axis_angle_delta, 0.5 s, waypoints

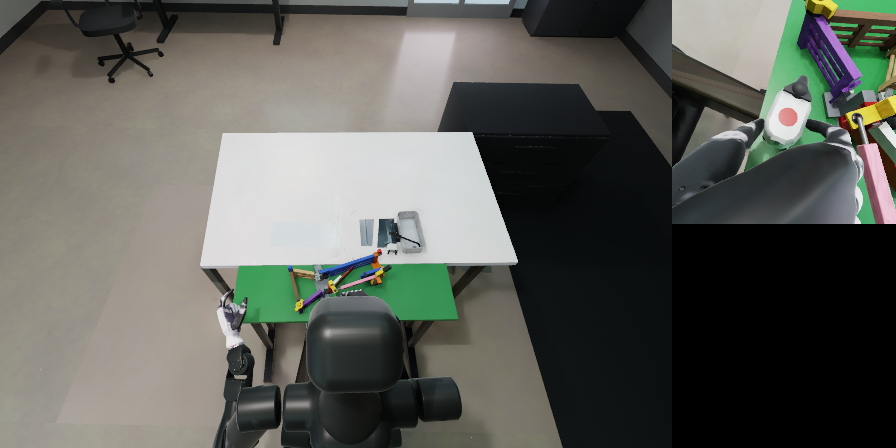R 340 -2 58, -1 65 -76, 97 18 14, 37, tips 2 86 168, 2 142 186, -10 96 122, -27 101 119, -48 106 117. L 360 342 168, 77 -49 41, 55 83 -3, 51, tips -5 92 166, -4 159 173, 7 110 114, 24 113 115, 42 111 114. Camera -88 40 1249, 56 -3 -83, -4 -100 1

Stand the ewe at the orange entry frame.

right position: 1.2 -6.4 4.3; rotation: 0.02 -0.12 0.99 7.2; gripper: 0.0; thumb: 0.0 0.0 0.0
left position: 0.0 0.0 0.0; gripper: 5.7; thumb: 0.0 0.0 0.0; index: 0.0 0.0 0.0
